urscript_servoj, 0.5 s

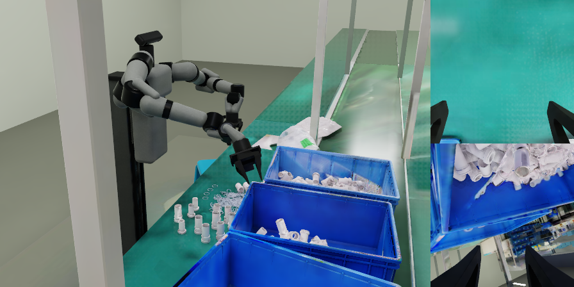R joints -58 60 -59 -89 -56 18 -59, 576 -447 251, 51 -58 -63, 85 44 29, 38. L joints -4 73 -7 -142 -25 -49 -92, 309 176 140, 1 -1 -100, -1 100 -1, 89. Camera 894 -1727 848, -31 89 -34, 94 33 0
servoj([-1.0051, 1.0553, -1.0285, -1.5578, -0.9856, 0.3079, -1.0300]) # right
rq_move(146) # right
servoj([-0.0646, 1.2710, -0.1204, -2.4773, -0.4310, -0.8615, -1.6017]) # left
rq_move(3) # left

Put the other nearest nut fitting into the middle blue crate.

servoj([-1.0539, 1.2406, -1.1723, -1.8526, -0.9144, 0.4343, -1.1223]) # right
rq_move(144) # right
